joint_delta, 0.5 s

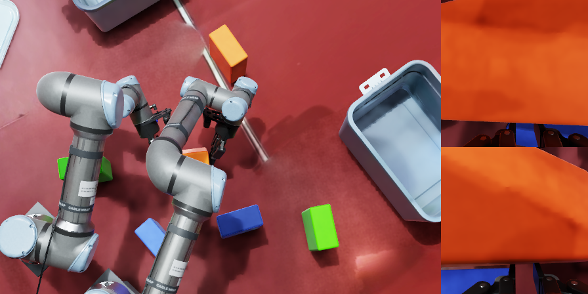R joints -69 -172 -48 -104 96 -107, 563 -47 149, -79 -19 -58, 44 48 -75, 24. L joints -61 -158 -99 -70 56 78, 443 69 151, -34 -82 -45, -31 -36 88, 24. Camera 329 -302 2411, 13 11 -99, 67 -74 0

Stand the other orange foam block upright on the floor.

R513400609381528581500 L518383645304541580501
